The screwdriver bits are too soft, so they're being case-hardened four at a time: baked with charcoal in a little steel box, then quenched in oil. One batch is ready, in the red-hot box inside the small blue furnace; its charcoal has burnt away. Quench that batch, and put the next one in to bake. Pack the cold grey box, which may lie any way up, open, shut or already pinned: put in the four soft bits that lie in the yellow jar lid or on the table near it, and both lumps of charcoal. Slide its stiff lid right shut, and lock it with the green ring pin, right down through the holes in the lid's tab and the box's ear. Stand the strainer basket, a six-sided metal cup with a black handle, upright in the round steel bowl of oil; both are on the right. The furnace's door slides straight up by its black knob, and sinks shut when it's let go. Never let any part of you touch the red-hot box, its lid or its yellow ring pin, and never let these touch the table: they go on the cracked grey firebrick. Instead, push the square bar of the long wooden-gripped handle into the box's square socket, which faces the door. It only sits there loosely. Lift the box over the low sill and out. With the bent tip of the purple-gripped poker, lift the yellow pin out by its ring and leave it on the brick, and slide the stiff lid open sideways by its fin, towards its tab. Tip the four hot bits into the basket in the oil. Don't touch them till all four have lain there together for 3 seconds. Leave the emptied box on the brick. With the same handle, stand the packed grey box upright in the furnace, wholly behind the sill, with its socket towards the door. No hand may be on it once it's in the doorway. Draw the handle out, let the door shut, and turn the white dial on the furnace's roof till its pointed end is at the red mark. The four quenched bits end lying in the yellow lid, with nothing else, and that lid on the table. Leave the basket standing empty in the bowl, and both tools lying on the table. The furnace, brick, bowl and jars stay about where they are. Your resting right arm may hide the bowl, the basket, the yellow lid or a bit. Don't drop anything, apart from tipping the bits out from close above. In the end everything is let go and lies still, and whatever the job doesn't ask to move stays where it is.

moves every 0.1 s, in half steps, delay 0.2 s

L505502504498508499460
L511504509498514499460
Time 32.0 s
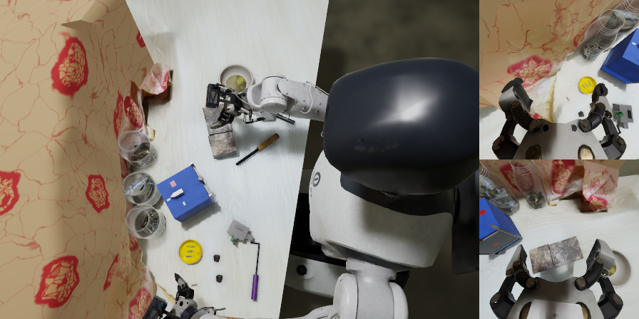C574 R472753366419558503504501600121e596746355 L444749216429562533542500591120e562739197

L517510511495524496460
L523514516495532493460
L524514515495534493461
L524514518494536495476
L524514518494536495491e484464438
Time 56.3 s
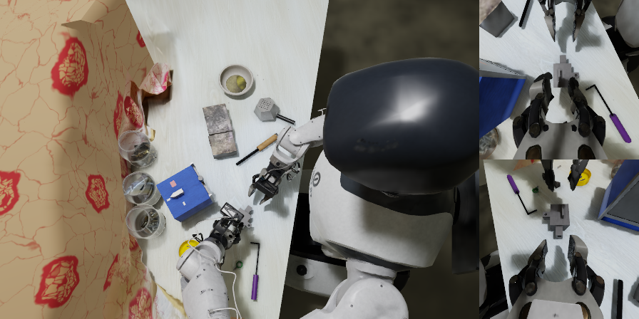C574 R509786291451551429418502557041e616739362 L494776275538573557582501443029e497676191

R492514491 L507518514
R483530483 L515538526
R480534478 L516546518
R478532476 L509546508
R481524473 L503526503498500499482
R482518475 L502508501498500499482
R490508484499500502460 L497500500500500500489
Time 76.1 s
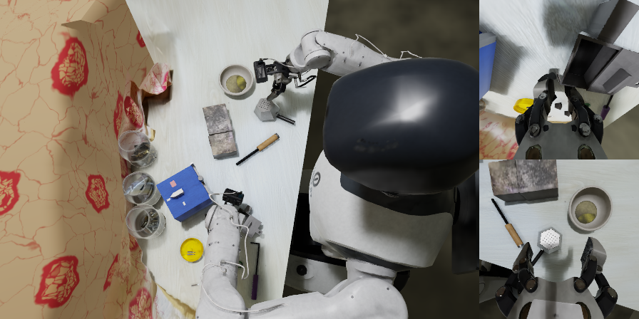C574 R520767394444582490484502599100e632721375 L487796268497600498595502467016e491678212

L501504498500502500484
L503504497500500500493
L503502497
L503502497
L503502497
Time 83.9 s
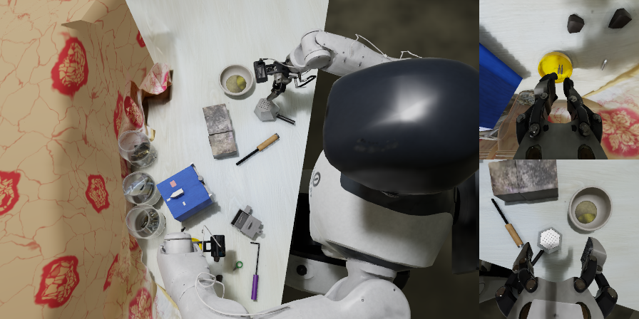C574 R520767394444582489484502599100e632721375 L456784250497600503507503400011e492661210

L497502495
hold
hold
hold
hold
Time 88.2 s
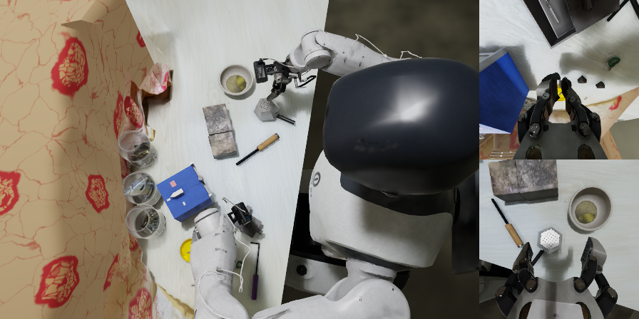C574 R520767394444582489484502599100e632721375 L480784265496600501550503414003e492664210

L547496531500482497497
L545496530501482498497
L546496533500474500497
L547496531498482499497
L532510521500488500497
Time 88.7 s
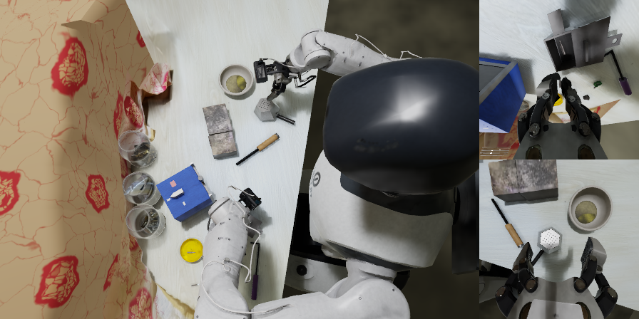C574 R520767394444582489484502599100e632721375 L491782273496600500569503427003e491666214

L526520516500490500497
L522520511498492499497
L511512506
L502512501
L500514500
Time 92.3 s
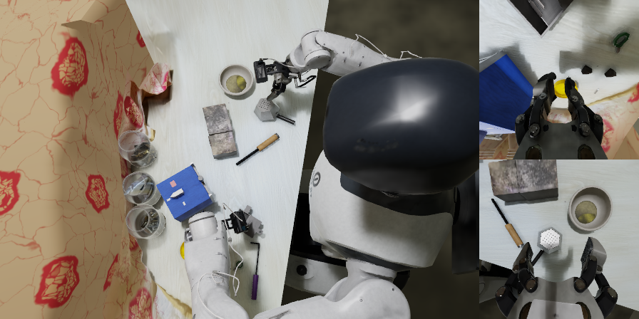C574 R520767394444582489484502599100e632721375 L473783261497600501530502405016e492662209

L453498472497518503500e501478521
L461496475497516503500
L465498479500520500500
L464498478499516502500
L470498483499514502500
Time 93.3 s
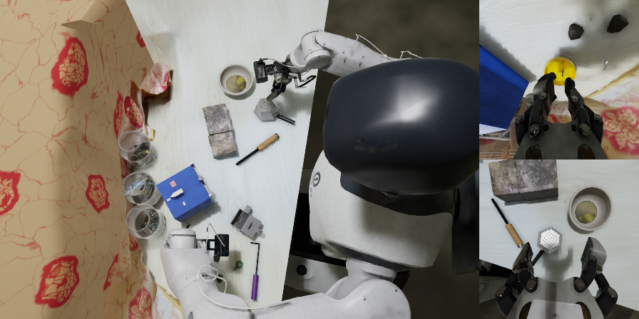C574 R520767394444582489484502599100e632721375 L460783252498600502500502400016e492659212

L485500493500508500500
L484498492500506500500
L491500495
hold
hold
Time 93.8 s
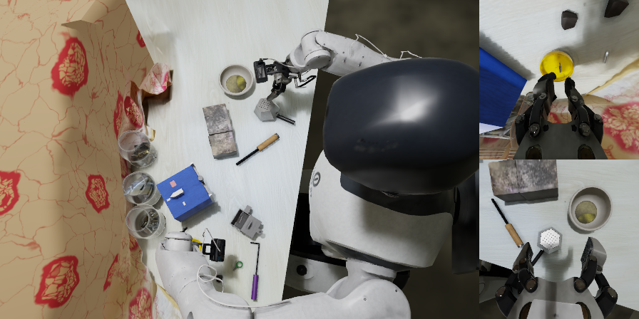C574 R520767394444582489484502599100e632721375 L456783250498600503494503400016e492659213

hold
L497518500
L497536500500498500500
L502542501
L502534504500496500500
L500526503
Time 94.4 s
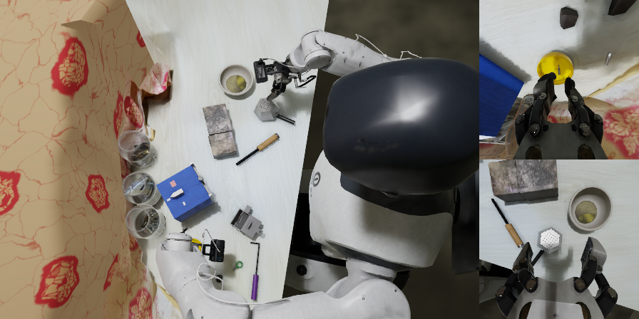C574 R520767394444582489484502599100e632721375 L456787250498600503495502400016e492662214

L499522502
L500518503
L500514503
L500514503
L499514504
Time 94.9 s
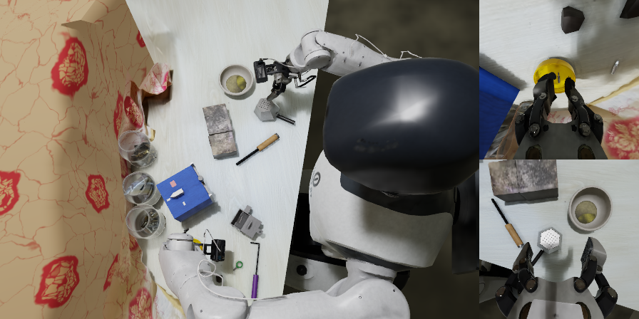C574 R520767394444582489484502599100e632721375 L456793250497600502497502400016e491667215

L499516504
L497510503
L499504502500500500483
L502502501500500500483
L502500501500500500493
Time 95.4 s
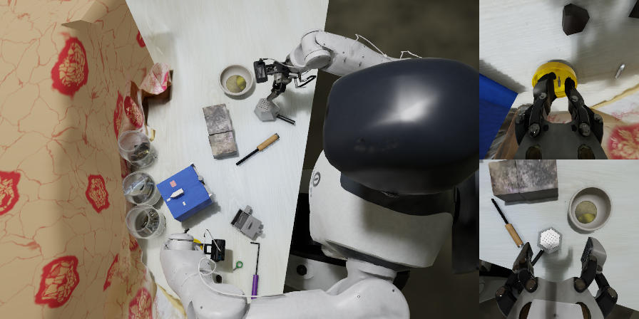C574 R520767394444582489484502599100e632721375 L456796250497600503497502400007e491669216

hold
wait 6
L500474500
L502450501
L519442518500486500497
L544448531500472500497
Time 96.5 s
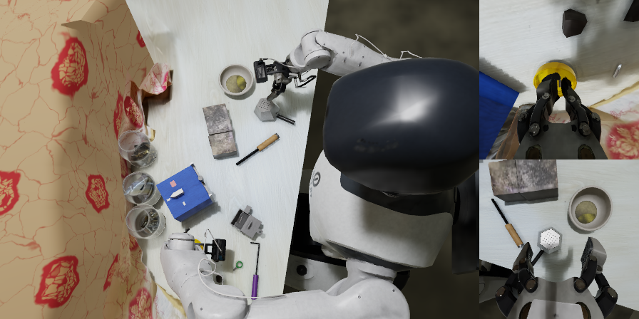C574 R520767394444582489484502599100e632721375 L457792250498600502497502400003e491667214

L559468541503470500497
L561486543503468500497
L543496530501478498497
L545498530501480498497
L551496532500470500497
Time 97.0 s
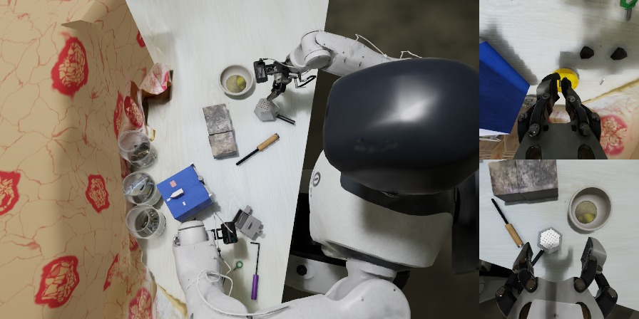C574 R520767394444582489484502599100e632721375 L468785258497600502523503403003e492662210

L547498528500480497497
L544498529501480498497e497496519
L551496535500470500497e496494523
L539496525499482502497
L541496529500480500497
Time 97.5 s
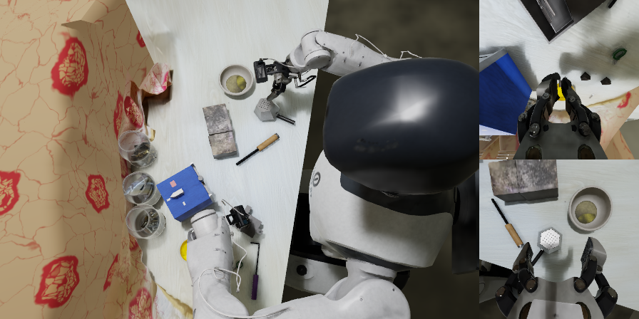C574 R520767394444582489484502599100e632721375 L480784265497600500548502412003e492663211

L553496534500468500497
L544496529501480498497
L542498527501482498497
L544498531500474500497
L545498530500480500497
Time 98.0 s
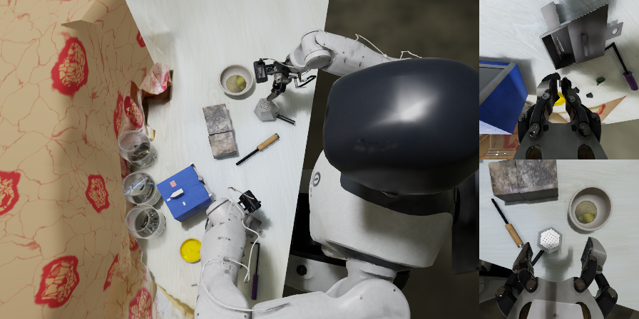C574 R520767394444582489484502599100e632721375 L489782272496600500565502424003e491665215

L532508521500486500497
L526518516501488498497
L521520512500488500497
L511512506500492500497
L505512504
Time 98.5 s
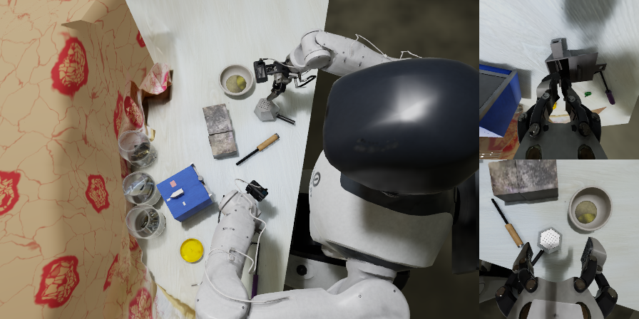C574 R520767394444582489484502599100e632721375 L498785277497600499576502435003e491668219

L499516502
L497518500
L498518499
L498516499
L498516499e500520497
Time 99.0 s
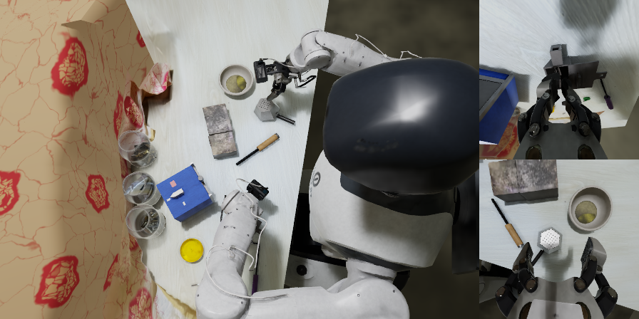C574 R520767394444582489484502599100e632721375 L498788277497600500577502436003e491671221

L497514500e501518496
L500508500
hold
hold
hold
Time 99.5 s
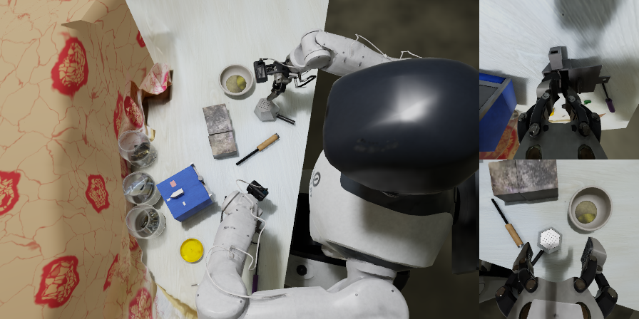C574 R520767394444582489484502599100e632721375 L499790277497600500577502436004e491673220

hold
hold
L497500500500500500514
L497500500500500500508
hold
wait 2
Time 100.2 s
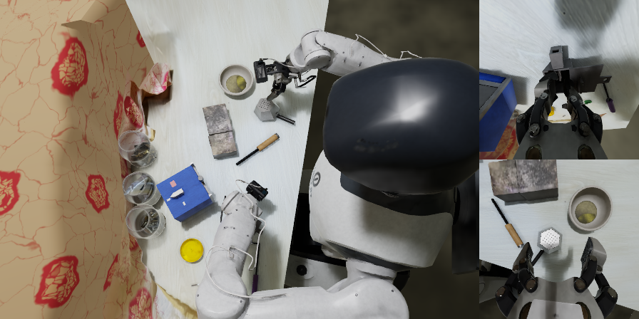C574 R520767394444582490484502599100e632721375 L498790277497600500577502436012e491673220

hold
L500478500
L498458499
L480460478500510503505
L463474454500520503505
L468486450500516500500
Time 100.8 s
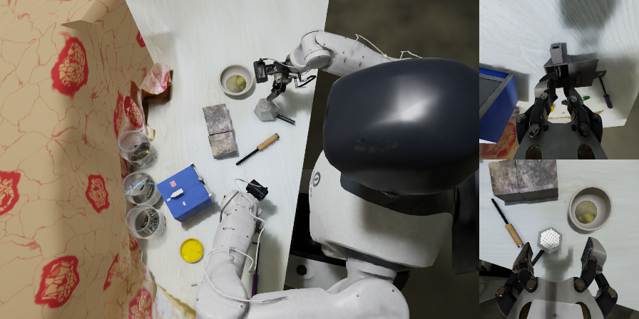C574 R520767394444582490484502599100e632721375 L497785276497600500574503433013e491670217

L467494449498514499500e507492451
L464498444498520499500e509498445
L461502444500518500500
L461502441500518500500
L456500440499518502500
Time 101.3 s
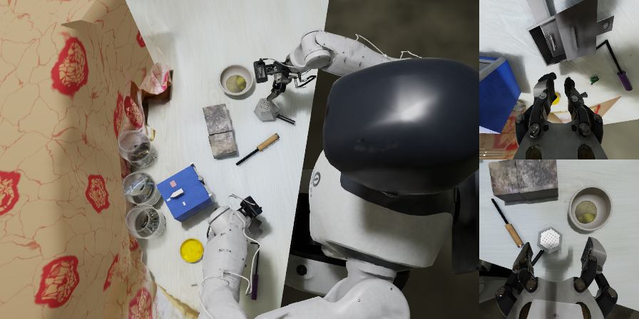C574 R520767394444582490484502599100e632721375 L488783263497600501561503421015e493666205

L456500440499516502500
L458500441500518500500
L456500437498518499500
L456500440497518500500
L456500440499518502500e507472495
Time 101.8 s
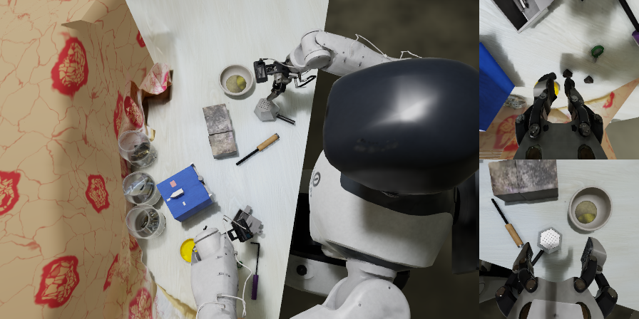C574 R520767394444582490484502599100e632721375 L478783250497600502546503411015e495663197

L456500440500518500500e505472497
L453498438499520502500
L459498443499518502500
L464498449499514502500
L469500459499512502500
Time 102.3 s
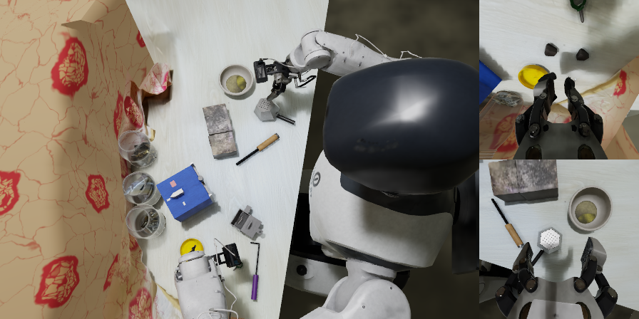C574 R520767394444582490484502599100e632721375 L467784235498600502527503404015e497659194

L474500465499510502500
L482500475500506500500
L485498480500504500500
L487498481499506502500
L489498485
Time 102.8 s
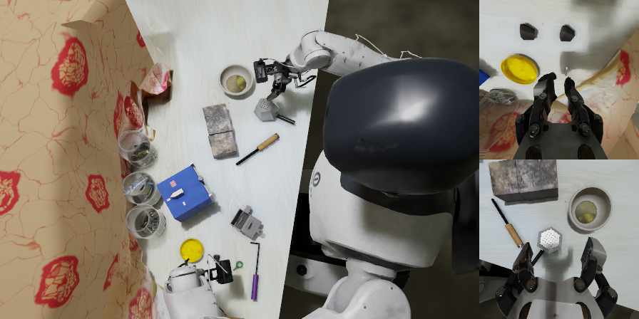C574 R520767394444582490484502599100e632721375 L462784228497600502519503402015e498658193

L490500487500504500500
L489500488
L490500487500504500500
L492500488
L495500491
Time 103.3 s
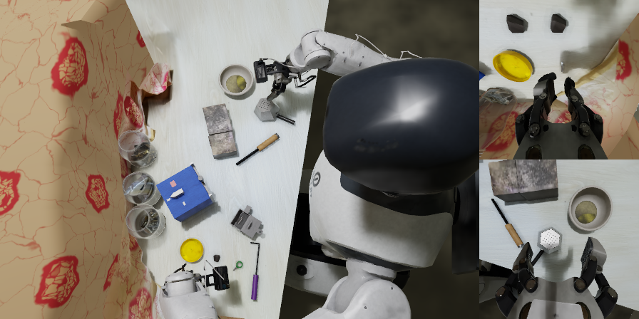C574 R520767394444582490484502599100e632721375 L460784224497600502515503401015e498657193

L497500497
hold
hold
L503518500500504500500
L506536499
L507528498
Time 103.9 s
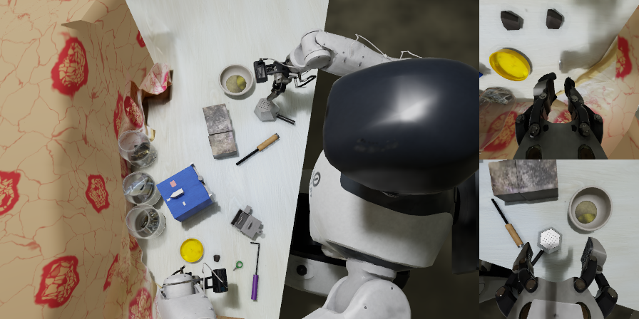C574 R520767394444582490484502599100e632721375 L459785223497600503513503401015e498658193

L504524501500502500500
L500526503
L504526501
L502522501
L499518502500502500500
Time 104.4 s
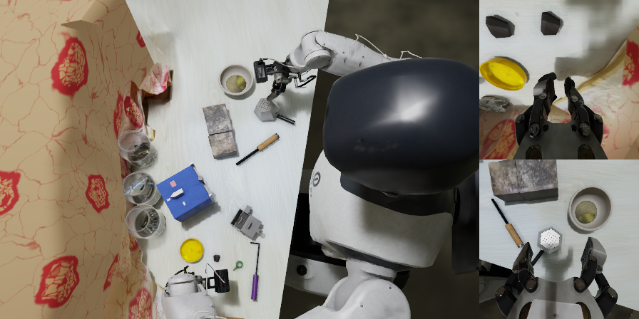C574 R520767394444582490484502599100e632721375 L460791223497600502512503401015e496662195

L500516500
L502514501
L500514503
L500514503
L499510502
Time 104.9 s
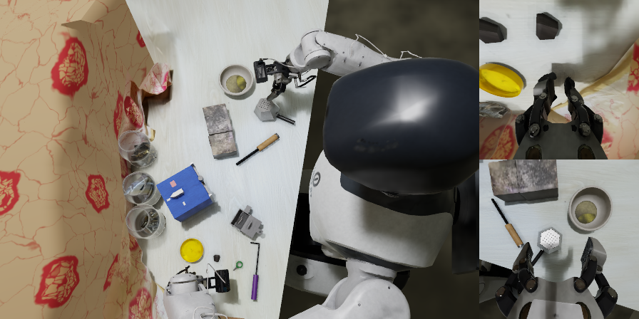C574 R520767394444582490484502599100e632721375 L460796223497600502511502401015e495666196

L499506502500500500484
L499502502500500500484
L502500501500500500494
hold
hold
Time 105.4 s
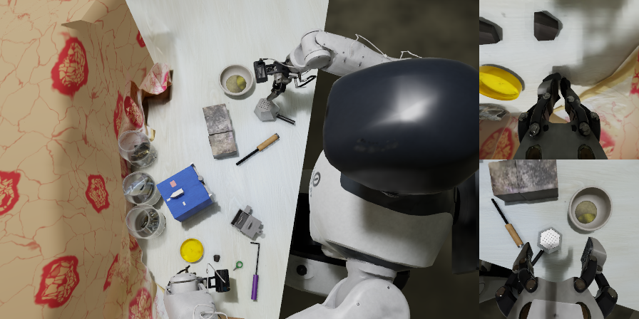C574 R520767394444582490484502599100e632721375 L460797223497600502511502401000e495666197

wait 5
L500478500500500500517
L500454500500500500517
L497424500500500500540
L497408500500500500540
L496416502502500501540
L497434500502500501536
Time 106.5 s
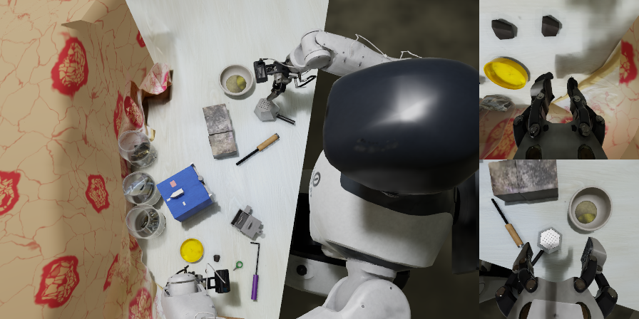C574 R520767394444582490484502599100e632721375 L460784223498600502511502401044e497658194

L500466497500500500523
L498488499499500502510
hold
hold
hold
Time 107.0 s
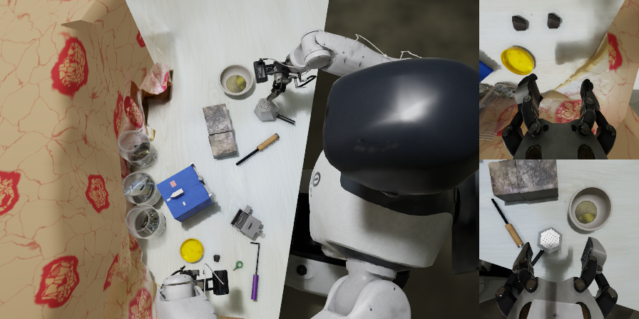C574 R520767394444582490484502599100e632721375 L460775223497600502511502401079e501651191

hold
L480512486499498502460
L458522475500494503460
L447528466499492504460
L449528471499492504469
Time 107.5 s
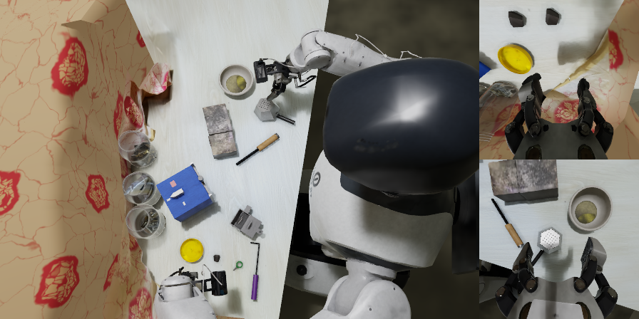C574 R520767394444582490484502599100e632721375 L457776222496600502512502401057e500652192

L457524477499494504481
L466520482499494504492
L477514486
L482512490
L481510492502498501500
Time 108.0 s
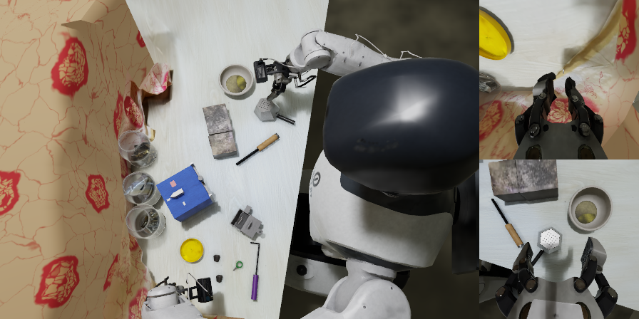C574 R520767394444582490484502599100e632721375 L446782215492600501519502402018e497659194

L484508492500496503500
L488508493
L488508495
L488508495
L488506495500498500500
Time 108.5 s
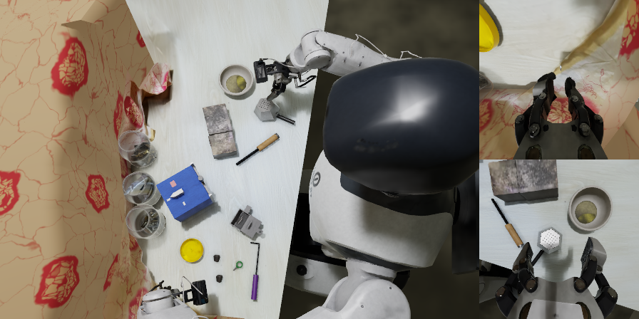C574 R520767394444582490484502599100e632721375 L442784212491600501520502402018e496662194

L490506497
L494504501
hold
hold
hold
